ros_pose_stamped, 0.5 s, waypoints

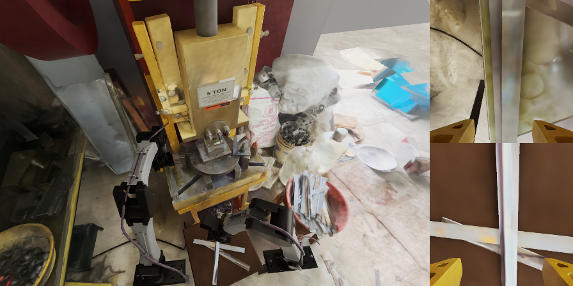R 131 19 638, 6 13 -99, -20 -97 -14, 54. L 414 249 873, 7 -2 -100, 24 -97 3, 38. Camera -64 29 1603, 64 -4 -77, -9 -100 -3
right_pose: {position: {x: 0.1312, y: 0.0194, z: 0.6379}, orientation: {x: -0.992, y: 0.101, z: -0.022, w: 0.069}}
right_gripper: {position: 0.0543}
left_pose: {position: {x: 0.4139, y: 0.2490, z: 0.8729}, orientation: {x: 0.992, y: 0.122, z: 0.032, w: 0.013}}
left_gripper: {position: 0.0380}

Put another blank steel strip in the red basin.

right_pose: {position: {x: 0.1311, y: 0.0193, z: 0.6379}, orientation: {x: -0.992, y: 0.101, z: -0.022, w: 0.069}}
left_pose: {position: {x: 0.4067, y: 0.2531, z: 0.8784}, orientation: {x: 0.991, y: 0.126, z: 0.040, w: 0.009}}
left_gripper: {position: 0.0383}
